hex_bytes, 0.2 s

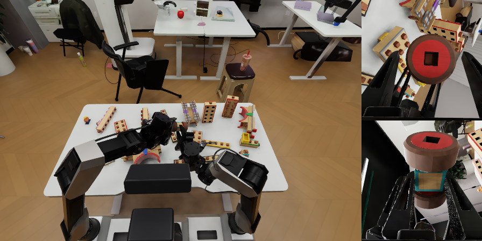R 1 611 438, -29 5 96, -39 91 -17, 31. L -30 598 444, 35 56 76, 26 -83 49, 71. Camera 804, 1 78 63, 100 -1 0

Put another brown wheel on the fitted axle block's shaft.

800800800800800800FFF8128057EF7FF81C7F23E3
